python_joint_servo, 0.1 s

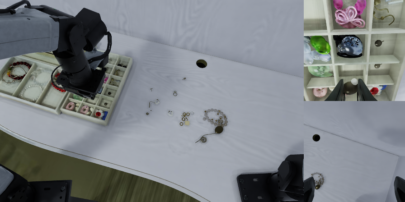R joints -13 78 99 -85 -5 -12, 276 -358 306, 46 -2 -89, 0 -100 2, 98. L joints -28 98 64 -55 0 -9, 258 171 47, 0 0 -100, -33 -94 0, 18. Camera -34 27 567, 46 -5 -89, -4 -100 3
right.servo_j([-0.231, 1.356, 1.730, -1.477, -0.091, -0.215])
right.gripper.move(0.098)
left.servo_j([-0.495, 1.719, 1.113, -0.968, 0.003, -0.161])
left.gripper.move(0.018)

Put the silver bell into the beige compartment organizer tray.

left.servo_j([-0.493, 1.761, 1.096, -0.921, 0.003, -0.159])
left.gripper.move(0.014)
